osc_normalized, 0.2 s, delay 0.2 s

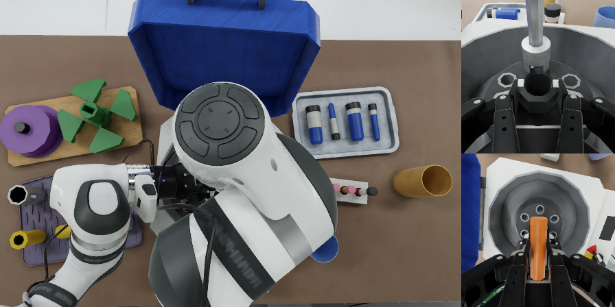R 500 9 291, 0 -2 -100, -99 -12 1, 21. L 495 27 130, 8 -88 -47, -100 -10 0, 45. Camera 444 9 851, 16 -2 -99, 0 -100 2

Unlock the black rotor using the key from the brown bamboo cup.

[0.001, 0.012, -0.037, 0.000, 0.001, 0.004, 1.00, 0.000, 0.000, 0.000, 0.000, 0.000, 0.000, 0.89]
